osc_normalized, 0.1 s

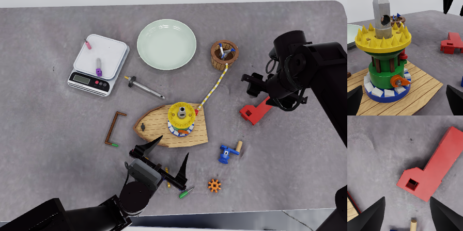R 409 -228 112, 9 13 -99, -34 -93 -16, 48. L 278 14 82, 81 -55 -20, -56 -83 0, 84. Camera 148 13 748, 32 0 -95, 0 -100 0

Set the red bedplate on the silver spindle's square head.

[0.010, -0.055, -0.032, -0.019, 0.042, -0.147, -0.10, 0.000, 0.000, 0.000, 0.000, 0.000, 0.000, -0.92]
